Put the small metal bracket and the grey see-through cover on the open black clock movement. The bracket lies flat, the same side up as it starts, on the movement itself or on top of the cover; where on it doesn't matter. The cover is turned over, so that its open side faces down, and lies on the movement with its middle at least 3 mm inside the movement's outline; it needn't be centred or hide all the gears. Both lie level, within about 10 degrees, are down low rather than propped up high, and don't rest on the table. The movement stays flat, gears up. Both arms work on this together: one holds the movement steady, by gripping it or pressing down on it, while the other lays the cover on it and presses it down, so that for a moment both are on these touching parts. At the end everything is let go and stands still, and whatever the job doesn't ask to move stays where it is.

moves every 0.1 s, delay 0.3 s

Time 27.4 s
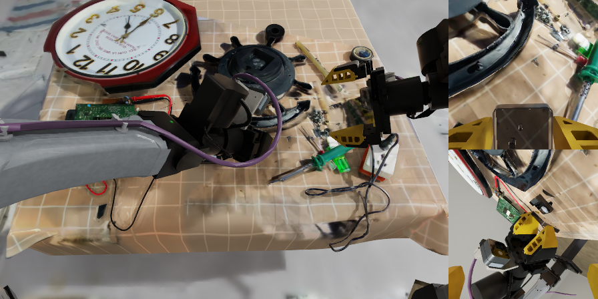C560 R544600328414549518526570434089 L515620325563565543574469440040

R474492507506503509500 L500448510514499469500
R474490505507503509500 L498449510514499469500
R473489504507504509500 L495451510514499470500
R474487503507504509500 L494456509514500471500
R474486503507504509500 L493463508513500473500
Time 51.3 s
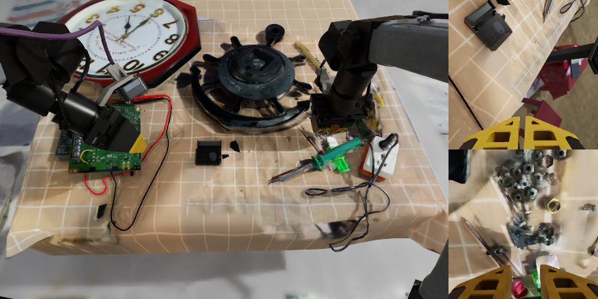C560 R556631336501600498600499503017 L462604310570570488553437443000

R500514501
R501512500
R501511498
R501511498
R500511497
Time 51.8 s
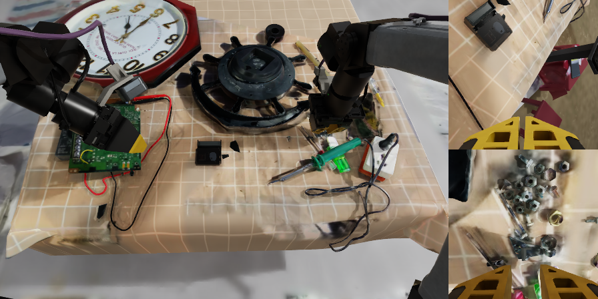C560 R556633338500600499600500503017 L462604310570570488553437443000

R500511497
R500510497
R500506499
R500502500
hold
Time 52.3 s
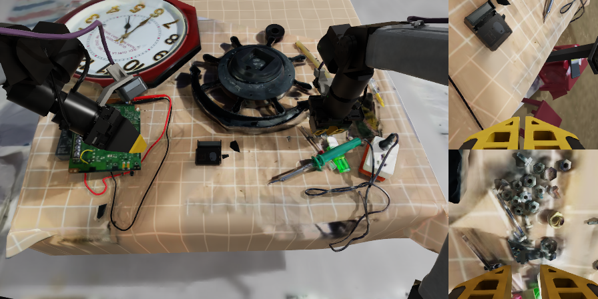C560 R556635338500600499600500503017 L462604310570570488553437443000

hold
hold
hold
R500502499499500499500
R500505498498500499500
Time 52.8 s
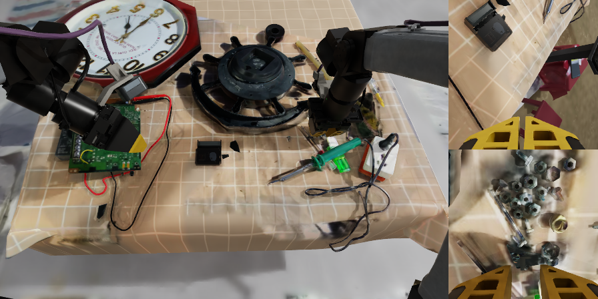C560 R556636338500600499600500503017 L462604311570570488553437443000

R500509498
R500512497497500499500
R500511498
R500510498
R501510498498500499495
R500509498498500499495
R500509498498500499495
R500509498498500499495
R500509498498500499495
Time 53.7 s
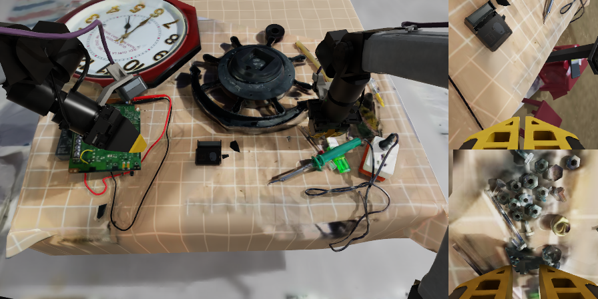C560 R556637338500600498600500503015 L462604311570570488553437443000

R501509498498500499495
R501509497498500499495
R501509497
R501509497
R501509497
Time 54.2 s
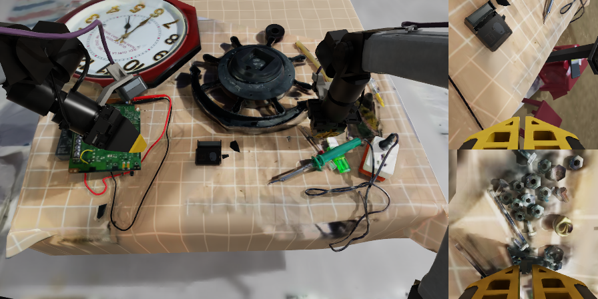C560 R556637338500600498600500503005 L462604311570570488553437443000

R501509497498500499507
R501508497
R501507498
R501506497
R500500500500500500500
hold
R500499500
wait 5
R500496501501500500500
R500493502
R500490503503500500500
R500487503504500500500
R500487503504500500500
R500487503504500500500
R500487503504500500500
R500487503504500500500
R500488503503500500500
R499489504
R499493503
R499496502
R499497501
R499497501
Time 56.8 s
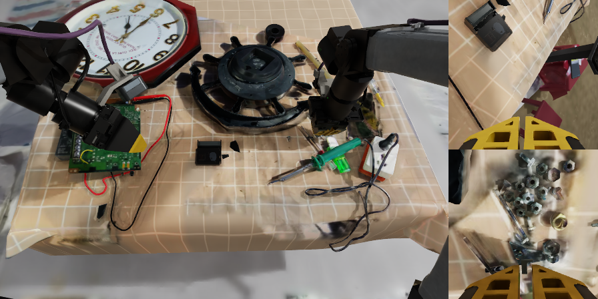C560 R556635338499600501600501503005 L462604311570570488553437443000

R500497501
R500497501
R500498501
R500498501
hold
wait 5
